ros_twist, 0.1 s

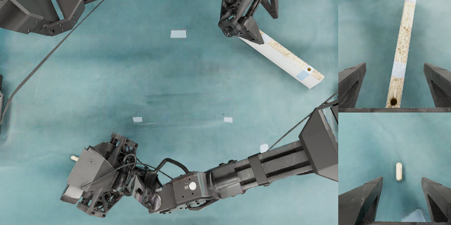R -100 179 49, 33 79 -52, 92 -40 -1, 42. L 178 -200 85, -39 -67 -63, -87 49 2, 61. Camera -139 2 687, 22 1 -98, 0 -100 0

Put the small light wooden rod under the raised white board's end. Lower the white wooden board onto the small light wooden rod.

right_twist: {linear: {x: 0.000, y: 0.000, z: 0.000}, angular: {x: 0.00, y: 0.00, z: 0.00}}
right_gripper: {position: 0.041}
left_twist: {linear: {x: 0.006, y: 0.006, z: -0.009}, angular: {x: 0.00, y: 0.00, z: 0.00}}
left_gripper: {position: 0.061}
